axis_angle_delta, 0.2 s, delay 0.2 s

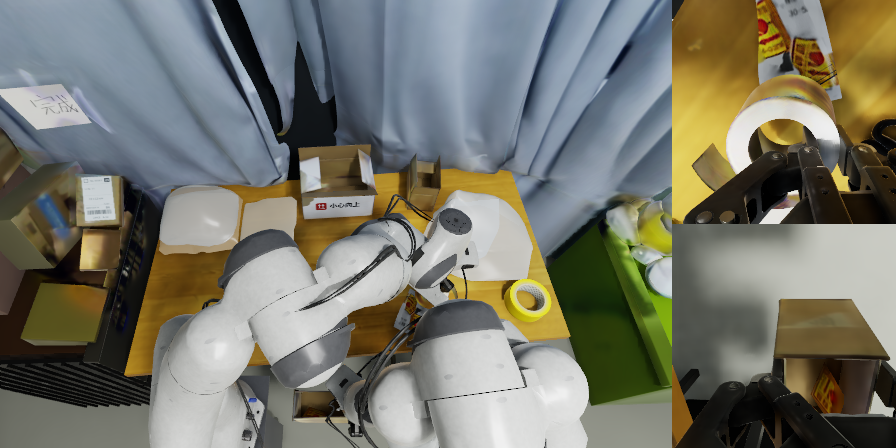R 12 -10 -27, 10 9 -99, -99 1 -10, 67. L 308 -215 82, 1 -1 -100, 71 71 0, 18. Camera -120 28 1127, 51 0 -86, 1 -100 0

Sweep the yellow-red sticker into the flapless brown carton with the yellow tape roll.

right position: -1.1 0.3 0.2; rotation: 0.06 0.64 0.77 0.4; gripper: 6.6
left position: 3.7 -4.0 -1.2; rotation: 0.03 0.02 -1.00 34.9; gripper: 0.0
